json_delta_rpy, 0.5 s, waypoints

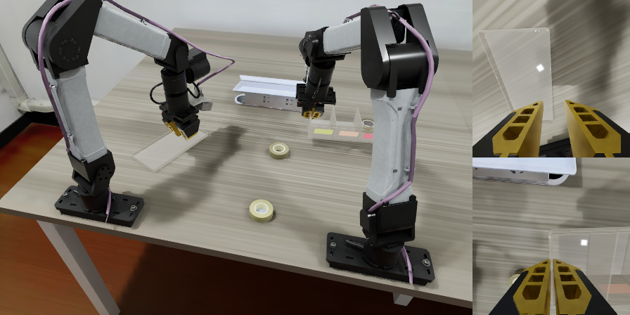R 392 -145 78, 23 5 -97, 11 -99 -2, 2. L 246 188 64, 0 -2 -100, -44 -90 1, 29. Camera -412 -124 608, 73 18 -66, 23 -97 -1

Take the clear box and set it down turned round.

{"right": {"position": {"x": 12.0, "y": -5.7, "z": -24.1}, "rotation": {"roll": -1.3, "pitch": -0.6, "yaw": -3.6}, "grip": 0.00}, "left": {"position": {"x": -2.4, "y": 3.4, "z": 0.2}, "rotation": {"roll": 1.0, "pitch": 0.3, "yaw": 0.2}, "grip": 0.32}}
